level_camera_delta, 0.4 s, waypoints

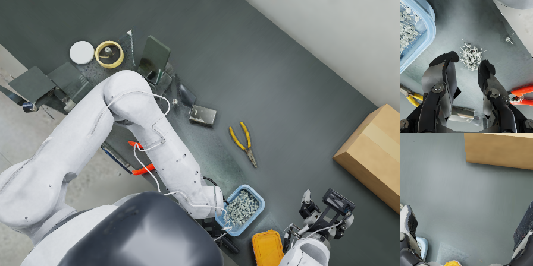R 343 1094 42, 45 59 67, 82 1 -57, 120. L 5 1233 45, 1 100 1, -100 2 -7, 23. Camera 1308, 0 98 21, 100 0 0

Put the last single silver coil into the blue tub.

L432524504499521502501
